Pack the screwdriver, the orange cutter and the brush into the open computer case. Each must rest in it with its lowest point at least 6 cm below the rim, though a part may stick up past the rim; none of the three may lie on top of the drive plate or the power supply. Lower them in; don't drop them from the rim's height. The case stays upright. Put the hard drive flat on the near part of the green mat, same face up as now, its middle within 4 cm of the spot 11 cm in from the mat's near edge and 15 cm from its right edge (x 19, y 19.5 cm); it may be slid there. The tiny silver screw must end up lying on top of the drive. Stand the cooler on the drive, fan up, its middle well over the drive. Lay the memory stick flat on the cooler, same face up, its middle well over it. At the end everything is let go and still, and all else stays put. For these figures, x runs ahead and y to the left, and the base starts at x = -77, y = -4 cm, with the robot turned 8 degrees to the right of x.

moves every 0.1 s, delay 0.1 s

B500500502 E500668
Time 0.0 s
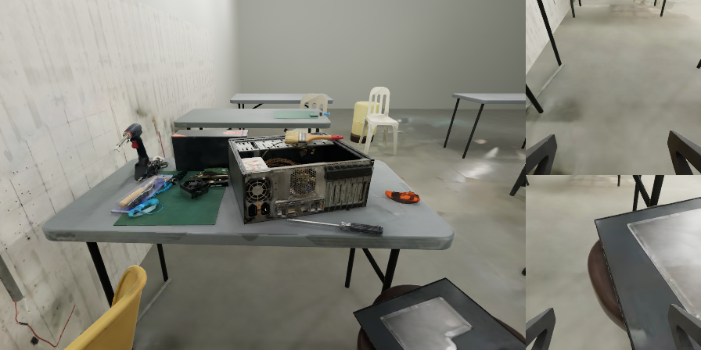C524 R580663328503539592600498498089e571648169 L455659329502538593600500498089e459648170 E500528

L502502500 E500668
L502502500 E500628
E500553
E500509
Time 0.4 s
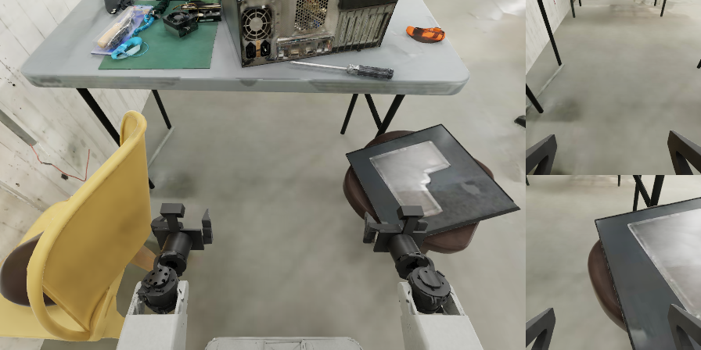C556 R579655324502539592600498499089e571640166 L453652325501538593600500499089e459640166 E500557

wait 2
R500493500e500493500 L500493500e500493500
R500486500e500486500 L500486500e500486500
R500480500e500480500 L500480500e500480500
R500478500e500478500 L500478500e500478500
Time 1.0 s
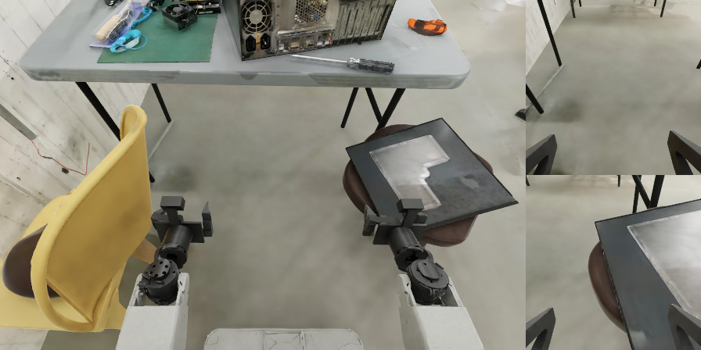C558 R577654324502539592600498499089e570640166 L452651324501538593600500499089e458640166 E500558

R500477500e500477500 L500477500e500477500
R500477500e500477500 L500477500e500477500
R500477500e500477500 L500477500e500477500
R500477500e500477500 L500477500e500477500
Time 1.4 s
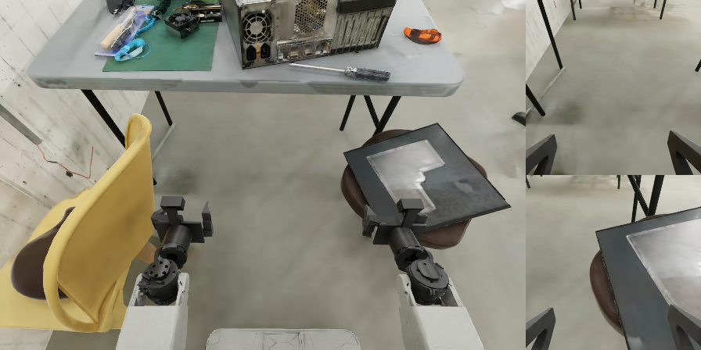C558 R574655325502539592600498499089e567640166 L448652325501538593600500499089e454641166 E500558

R500477500e500477500 L500477500e500477500
R500477500e500477500 L500477500e500477500
R500477500e500477500 L500477500e500477500
R500477500e500477500 L500477500e500477500
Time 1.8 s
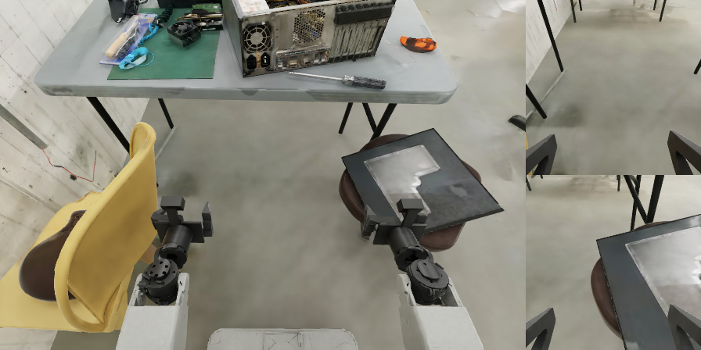C558 R577654324503539592600498498089e569639165 L451650325502538593600500498089e456639166 E500558

R500477500e500477500 L500477500e500477500
R500477500e500477500 L500477500e500477500
R500477500e500477500 L500477500e500477500
R500477500e500477500 L500477500e500477500
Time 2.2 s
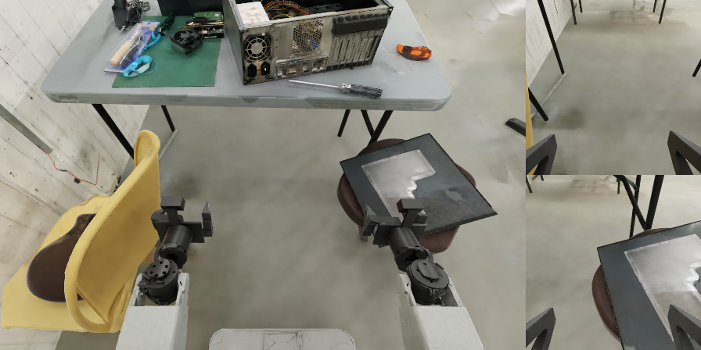C558 R575659324502539592600498499089e567645165 L449656324501538593600500499089e455645165 E500558

R500477500e500477500 L500477500e500477500
R500477500e500477500 L500477500e500477500
R500477500e500477500 L500477500e500477500
R500478500e500477500 L500477500e500477500
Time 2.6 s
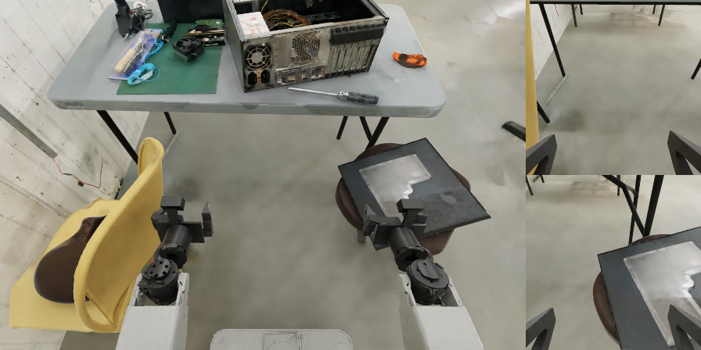C558 R576655324502539592600498499089e569640165 L451652324501538593600500499089e457640165 E500558

R500477500e500477500 L500477500e500477500
R500477500e500477500 L500477500e500477500
R500477500e500477500 L500477500e500477500
R500477500e500477500 L500477500e500477500
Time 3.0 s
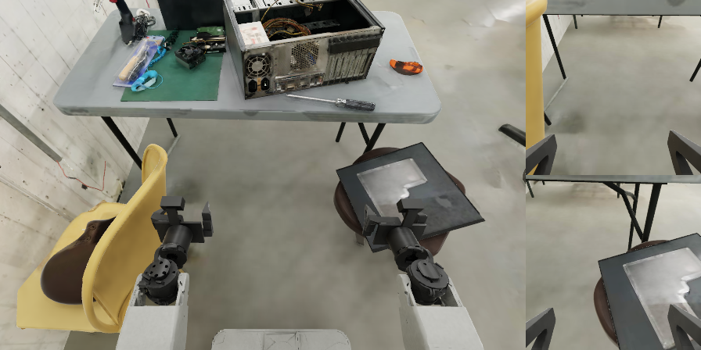C558 R580659326502539592600498499089e573644167 L454656326501538593600500499089e460644167 E500558

R500477500e500477500 L500477500e500477500
R500477500e500477500 L500477500e500477500
R500477500e500477500 L500477500e500477500
R500477500e500477500 L500477500e500477500
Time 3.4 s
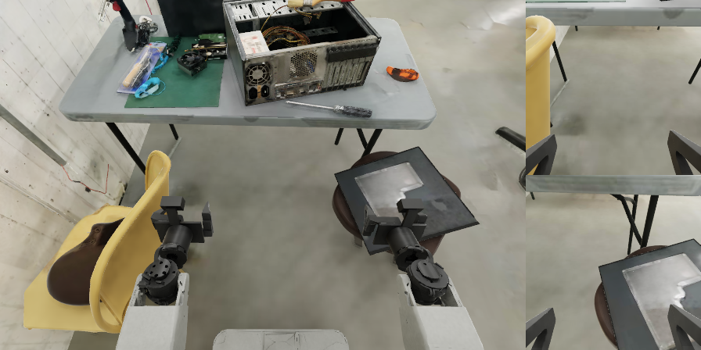C558 R578658319502539592600498498089e569643161 L452655320501538593600500499089e457644162 E500558

R500477500e500477500 L500477500e500477500
R500477500e500477500 L500477500e500477500
R500477500e500477500 L500477500e500477500
R500477500e500477500 L500477500e500477500
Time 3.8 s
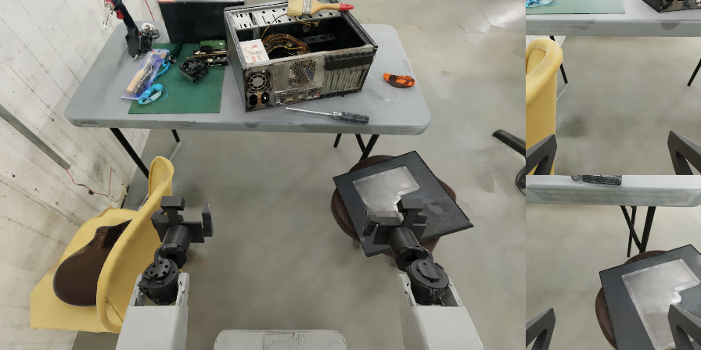C558 R577655323502539592600498499089e569640164 L451652323501538593600500499089e457640164 E500558

R500477500e500477500 L500477500e500477500
R500477500e500477500 L500477500e500477500
R500477500e500477500 L500477500e500477500
R500477500e500477500 L500477500e500477500
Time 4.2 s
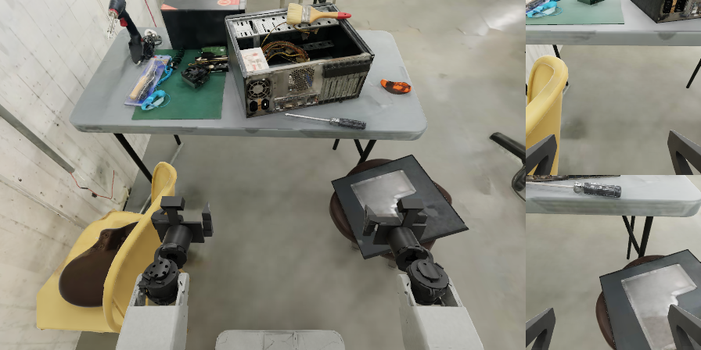C558 R580652324502539592600498498089e571637166 L454649325501538593600500499089e459637166 E500558

R500477500e500477500 L500477500e500477500
R500477500e500477500 L500477500e500477500
R500477500e500477500 L500477500e500477500
R500477500e500477500 L500477500e500477500
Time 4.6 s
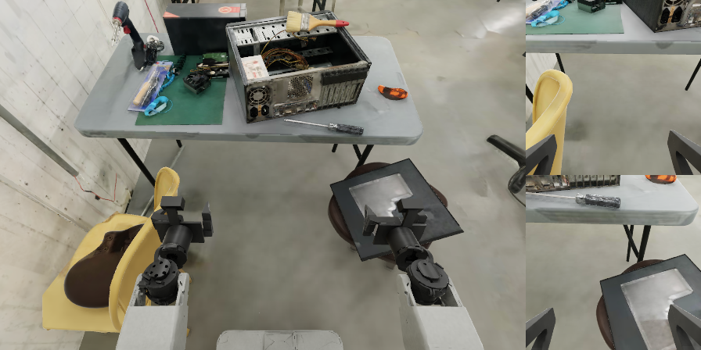C557 R582654324502539592600498498089e574639165 L456650325501538593600500498089e462639166 E500558

R500477500e500477500 L500477500e500477500
R500477500e500477500 L500477500e500477500
R500477500e500477500 L500477500e500477500
R500477500e500477500 L500477500e500477500
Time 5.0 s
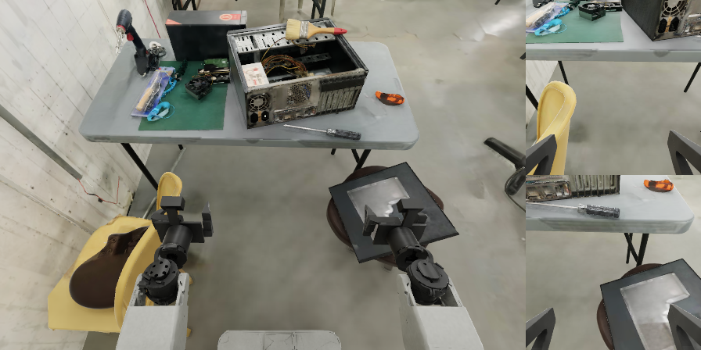C558 R579656323502539592600498499089e571641165 L453653324501538593600500499089e459641165 E500558

R500477500e500477500 L500477500e500477500
R500477500e500477500 L500477500e500477500
R500477500e500477500 L500477500e500477500
R500477500e500477500 L500477500e500477500
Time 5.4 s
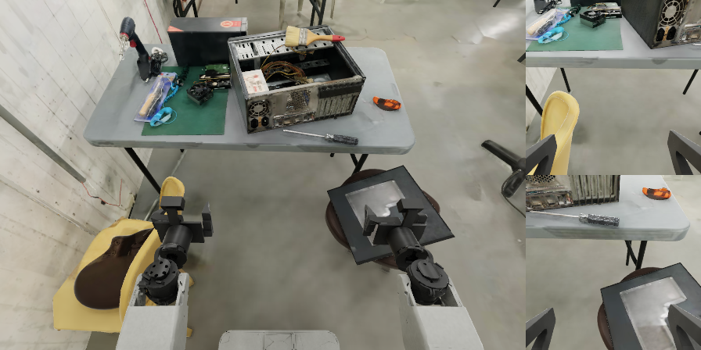C558 R578656324502539592600498498089e569641166 L452653325501538593600500499089e457641166 E500558

R501477500e500477500 L500477500e500477500
R500477500e500477500 L500477500e500477500
R500477500e500477500 L500478500e500477500
R500477500e500477500 L500477500e500478500
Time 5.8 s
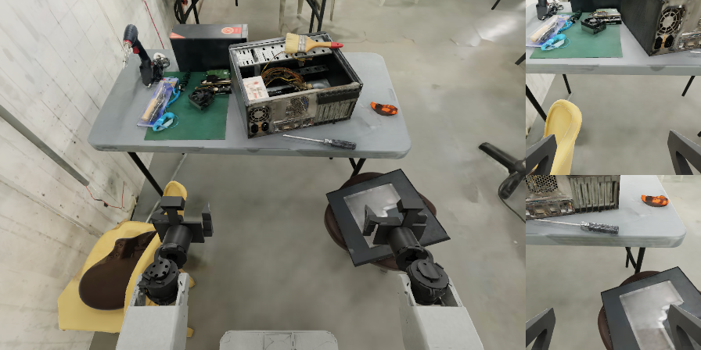C558 R581658323501539592600498500089e574643165 L455655323500538593600500500089e462644164 E500558

R500477500e500477500 L500477500e500477500
R500477500e500477500 L500477500e500477500
R500477500e500477500 L500477500e500477500
R500477500e500477500 L500477500e500477500
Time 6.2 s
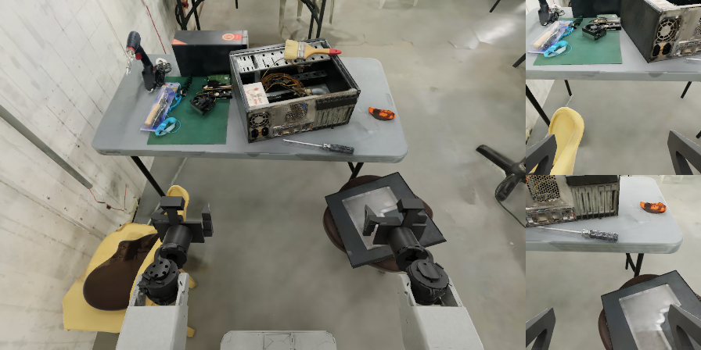C558 R579659317503539592600498498089e570645158 L453656319502538593600500498089e457645160 E500558

R500477500e500477500 L500477500e500477500
R500484500e500483500 L500483500e500483500
R500490500e500490500 L500490500e500490500
R500496500e500496500 L500496500e500496500
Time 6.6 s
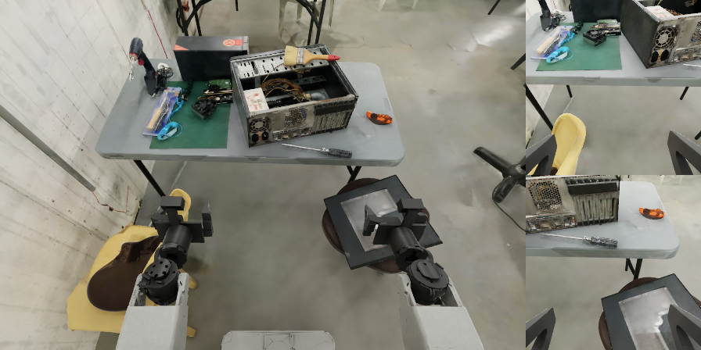C558 R579656322504539592600498496089e568642163 L454653325503538593600500496089e456642166 E500558

R500498500e500497500 Le500497500
R500498500e500498500 Le500498500
Re500498500 Le500498500
hold
hold
R500498500
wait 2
R500498500
R500498500
B505501501
B510501501
B515502501
B518502501
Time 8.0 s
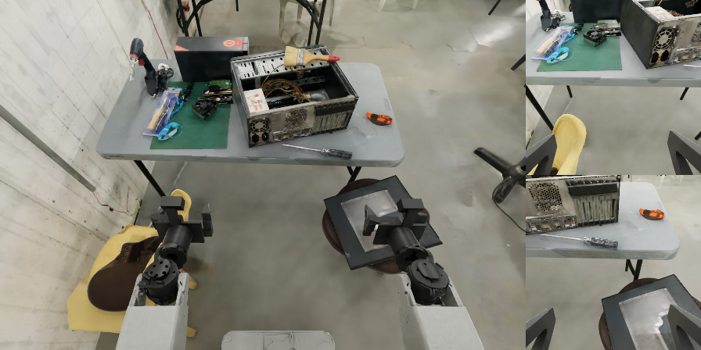C558 R579656322504539592600498496089e568642164 L454653326503538593600500496089e456642167 E500558

B520503501
B520503500
B520504500
B520504501
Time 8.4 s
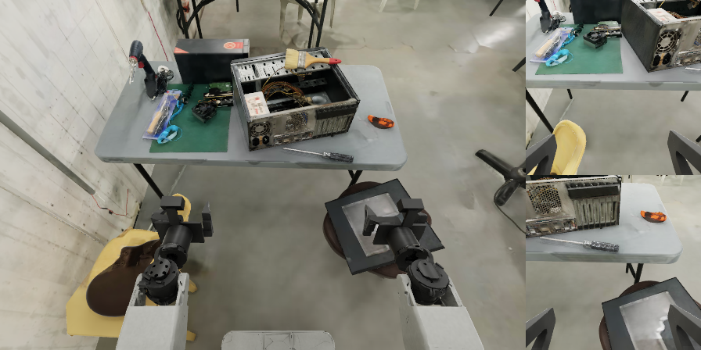C558 R581659320502539592600498499089e574644162 L456656320501538593600500499089e462645162 E500558

B520504501
B520503501
B520503501
B520503501
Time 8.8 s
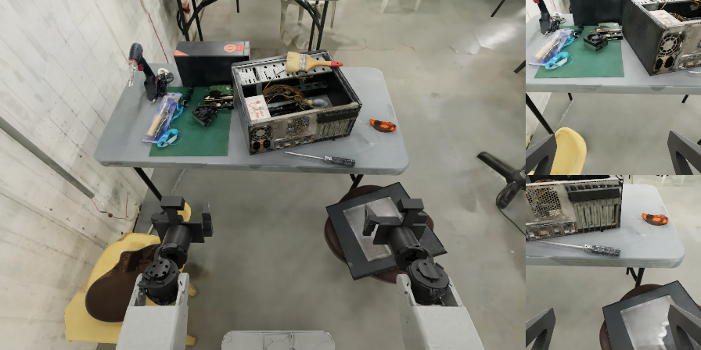C558 R574656323502539592600498499089e566642164 L448653324501538593600500499089e454642165 E500558

B520504501
B521504501
B521504501
B521503500
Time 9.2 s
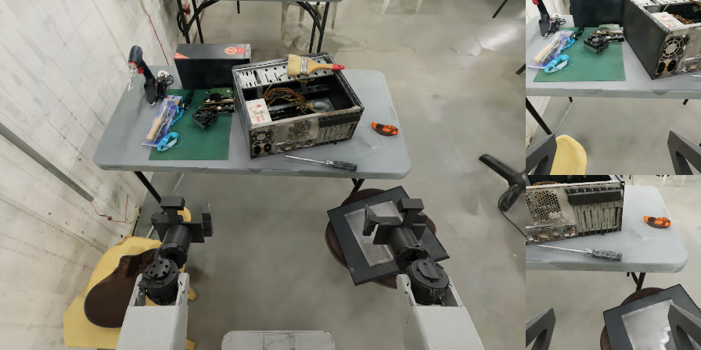C559 R576657321502539592600498499089e568643163 L450654322501538593600500499089e456643163 E500558

B521503501
B520503501
B520504501
B520504501
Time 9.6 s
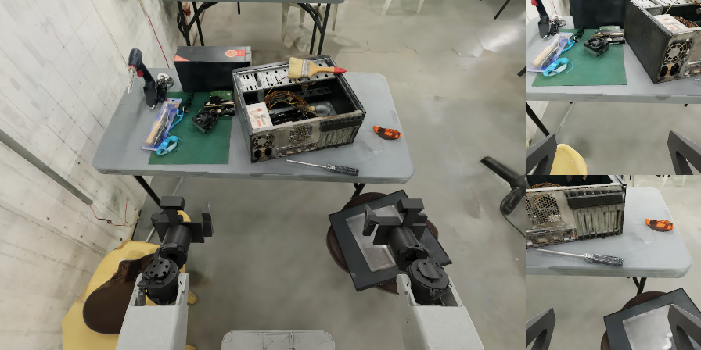C558 R578656325502539592600498499089e570641166 L452652325501538593600500499089e458641166 E500558

B520504501
B520503501
B520503500
B520503501
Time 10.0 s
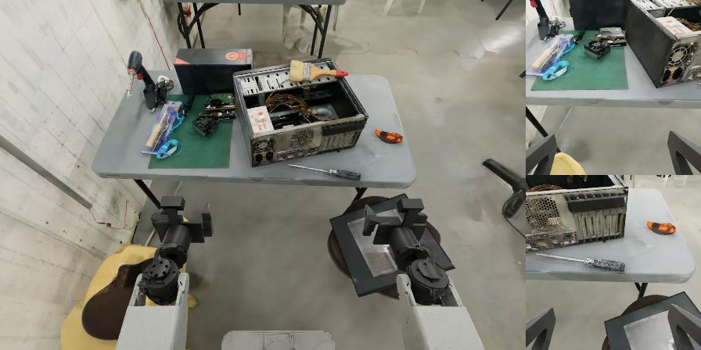C558 R576656321502539592600498499089e568641162 L450653321501538593600500499089e456642162 E500558

B520504501
B520504501
B520504501
B521504501
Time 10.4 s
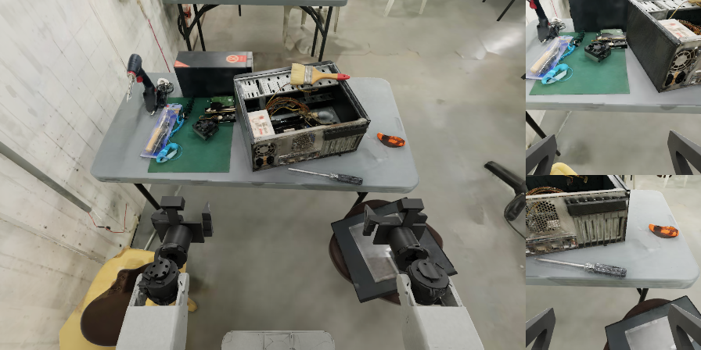C558 R580655324501539592600498500089e575641165 L455652322499538593600500501089e463641163 E500558

B521503501
B521503501
B520503500
B520503501
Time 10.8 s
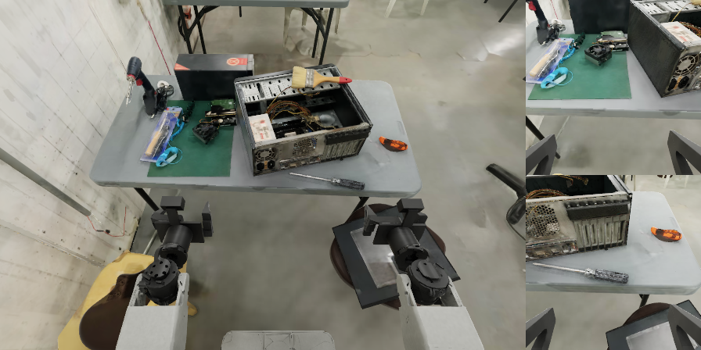C559 R576656323501539592600498500089e570642165 L450653322500538593600500500089e457642164 E500558

B520504501
B520504501
B520504501
B520504501
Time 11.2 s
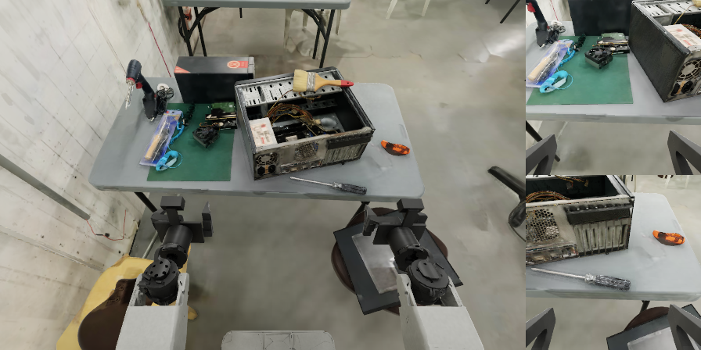C558 R579655322503539592600498498089e570641164 L453652323501538593600500498089e458641165 E500558

B520503500
B520503501
B521503501
B521503501
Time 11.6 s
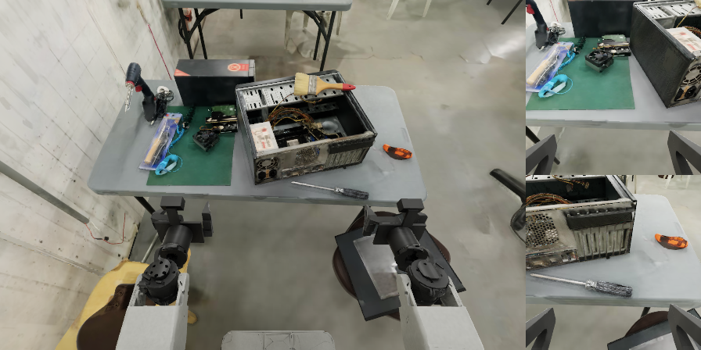C558 R576653322502539592600498499089e568639163 L451650323501538593600500499089e456639164 E500558

B521504501
B520504501
B520504501
B520504500
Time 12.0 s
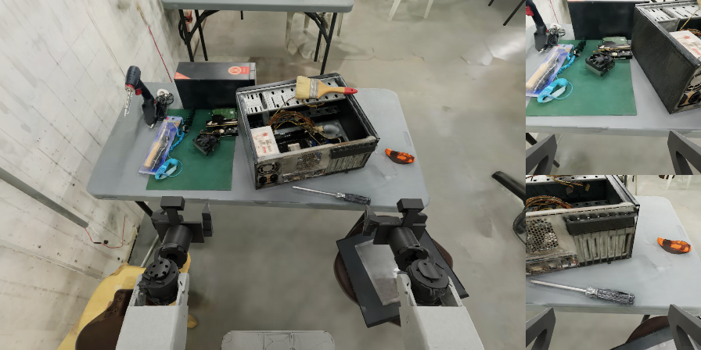C558 R579656323502539592600498499089e571641165 L453653324501538593600500499089e459641165 E500558

B520503500
B520503501
B520503501
B520503501
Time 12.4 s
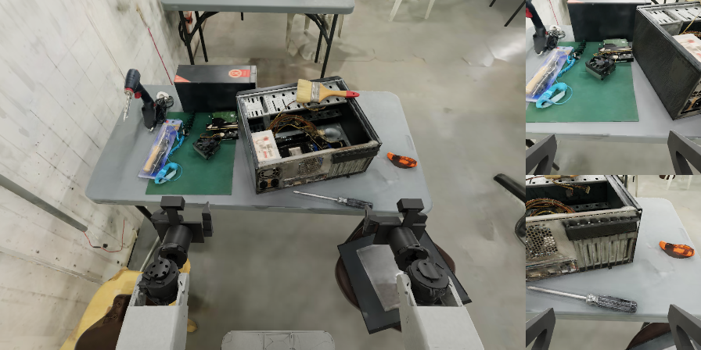C558 R579656323502539592600498499089e571641164 L453653323501538593600500499089e459641165 E500558

B521504501
B521504501
B521504501
B520504500
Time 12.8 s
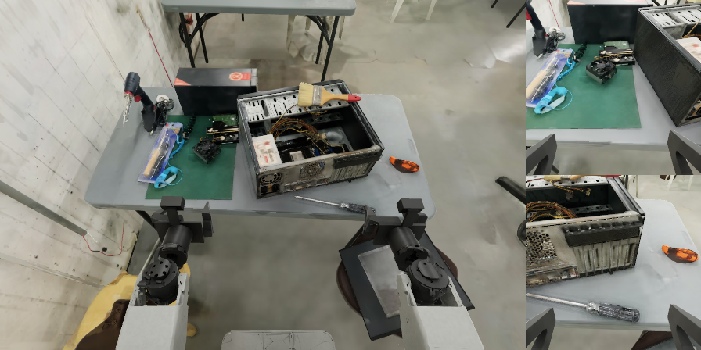C558 R573656325501539592600498500089e567642167 L447653325500538593600500500089e454642166 E500558

B520503501
B520503501
B520503501
B520503501
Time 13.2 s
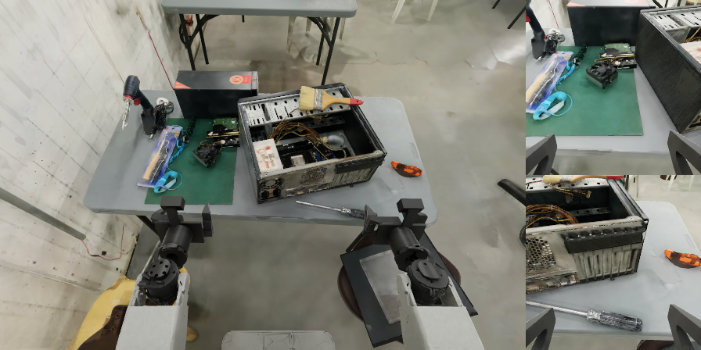C558 R578654325502539592600498499089e571639167 L452651325500538593600500499089e459640166 E500558

B520504501
B520504501
B521504501
B521504501
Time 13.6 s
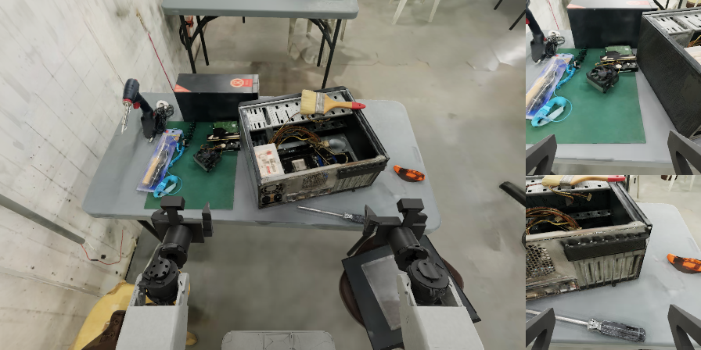C558 R579652321501539592600498499089e572638163 L453649321500538593600500500089e460638162 E500558

B521503501
B521503500
B520503500
B520503501
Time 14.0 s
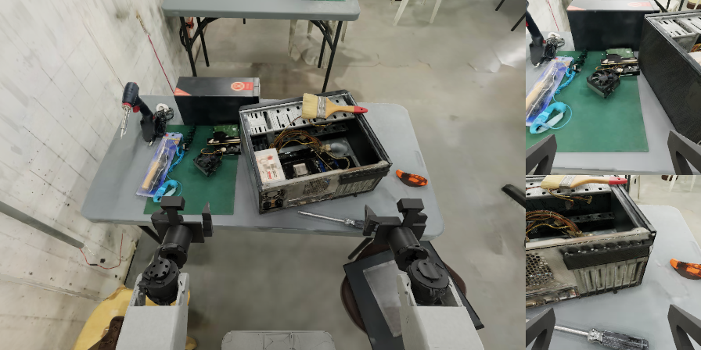C558 R574659322502539592600498498089e566644164 L449656323501538593600500499089e454644164 E500558

B520504501
B520504501
B520504501
B520504501
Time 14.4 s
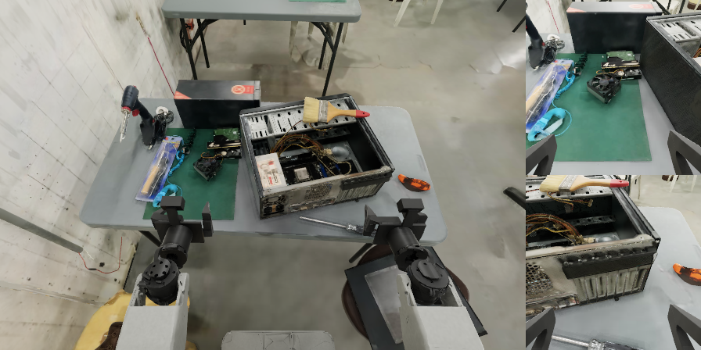C559 R583658324502539592600498499089e577643165 L457655324500538593600500500089e464644165 E500558

B520503501
B520503501
B520503501
B521503501
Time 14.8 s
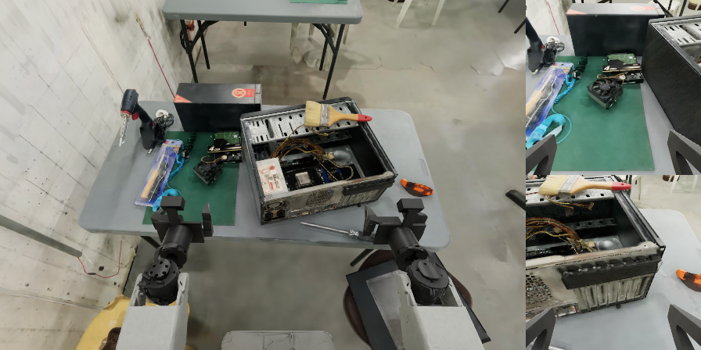C557 R576659326502539592600498499089e569644167 L451656326501538593600500499089e456644168 E500558

B521504501
B521504501
B521504501
B520503500
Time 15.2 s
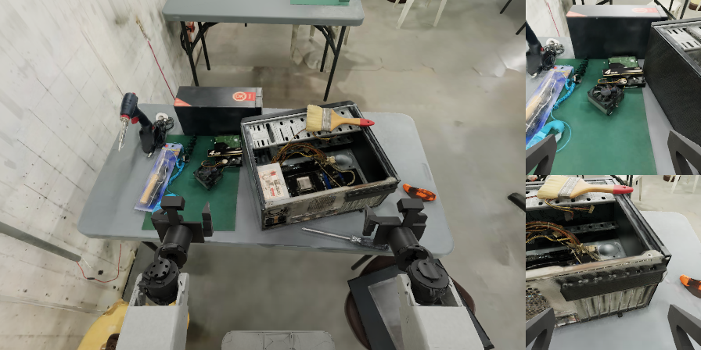C557 R577655324503539592600498498089e568640166 L451652326502538593600500498089e456641167 E500558

B520503501
B520503501
B520504501
B520504501
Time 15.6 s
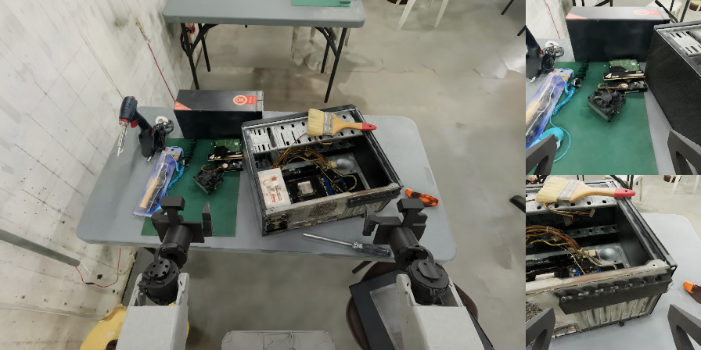C558 R580655321501539592600498500089e574640162 L454651320500538593600500500089e462640161 E500558

B520504501
B520503501
B520503500
B520503500
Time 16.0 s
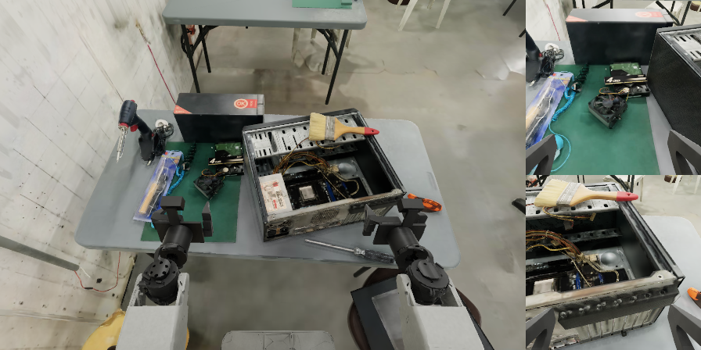C558 R579656325503539592600498498089e570641167 L453653326502538593600500498089e458642168 E500558

B521504501
B521504501
B521504501
B521503501
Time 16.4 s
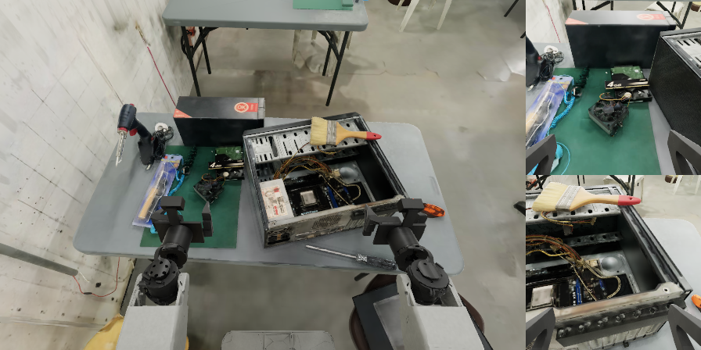C558 R582657322502539592600498499089e575643163 L456654322501538593600500499089e462643163 E500558

B520503501
B520503501
B520504501
B520504501
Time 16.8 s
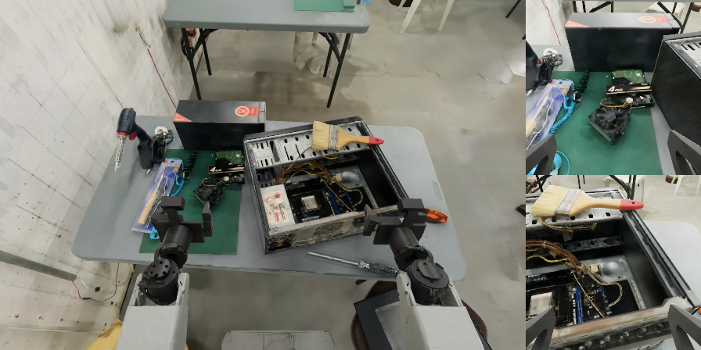C559 R582655321503539592600498498089e573640163 L456652323502538593600500498089e461640164 E500558

B520504500
B520503501
B520503501
B520503501
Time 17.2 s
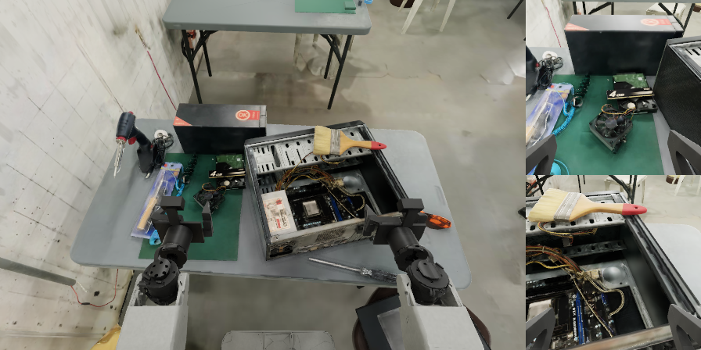C558 R575658326502539592600498499089e567644167 L450655326501538593600500499089e455644167 E500558

B521503501
B521504501
B521504501
B521504501
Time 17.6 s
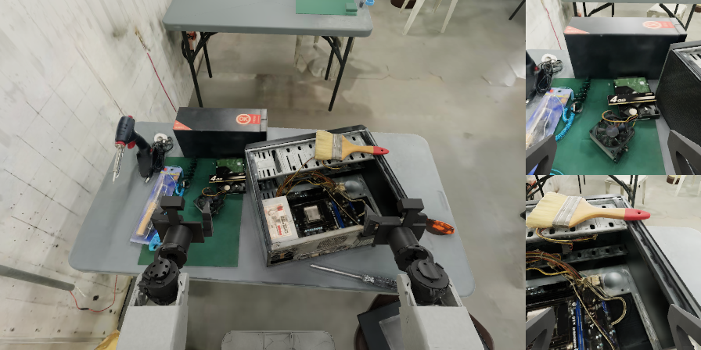C559 R577656321503539592600498498089e568641163 L452653323502538593600500498089e456641164 E500558

B520504501
B520503501
B520503501
B520503500
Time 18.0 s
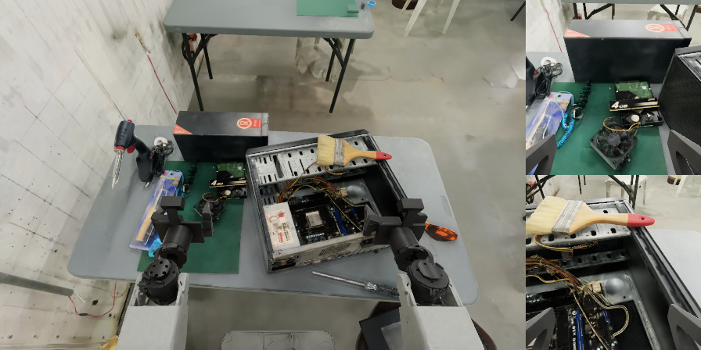C558 R581654323502539592600498499089e574639165 L455651323500538593600500499089e462640164 E500558

B520503501
B515503501
B510502500
B506502500
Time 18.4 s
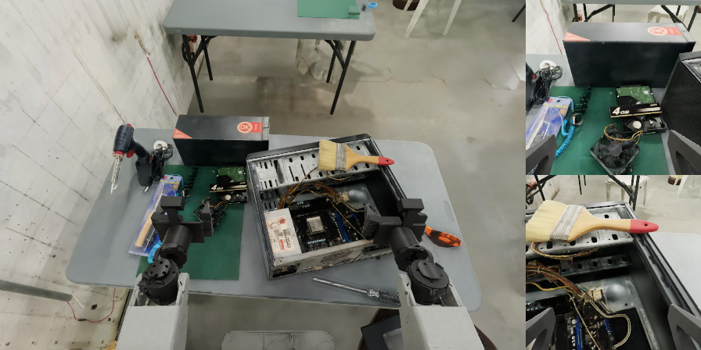C558 R576653327502539592600498499089e568639168 L450650328501538593600500499089e456639169 E500558

hold
hold
hold
hold
L501504507497506503464
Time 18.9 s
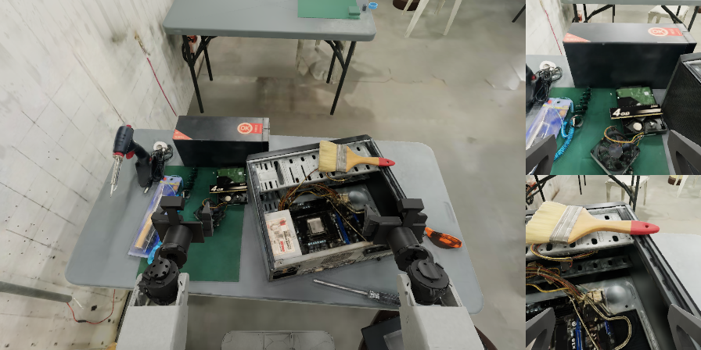C558 R578656322503539592600498498089e569641163 L453653323502538593600500498089e456642165 E500558

L502510513494512506464
L501511519492516508478
L498511521493517509500
L500511521493517509500
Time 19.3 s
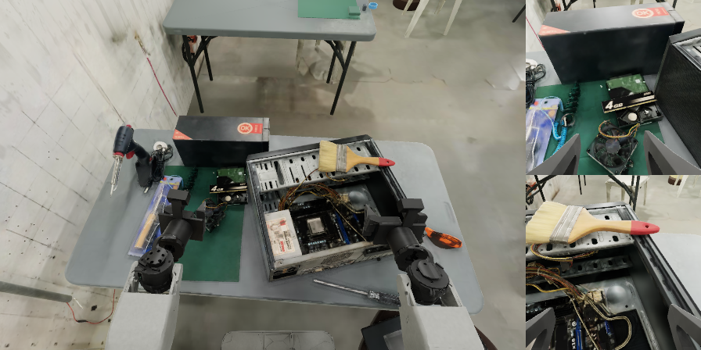C558 R578656322503539592600498498089e569641163 L455658327514546588598505482052e445643171 E500558

L500512520492517510500
L499512521492517510500
L498510522493517510500
L496510522493516510500
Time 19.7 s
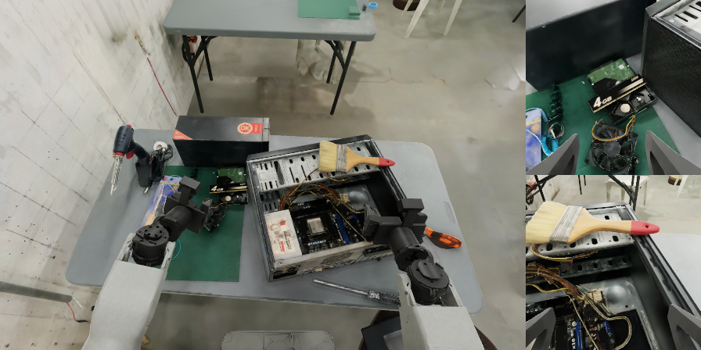C558 R578656322503539592600498498089e569641163 L457664333529558576590512457053e425642185 E500558

L497510522492516509500
L497510522492516509500
L495509523493516509500
L494509524494516509500
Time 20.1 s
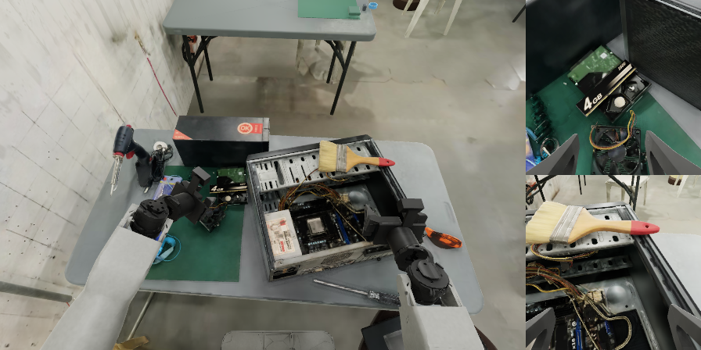C558 R578656322503539592600498498089e569641163 L459671340538570560575514436053e409638202 E500558

L494509524494516509500
L495508524493516510500
L496507525493516509500
L496507527493517509500e487479556
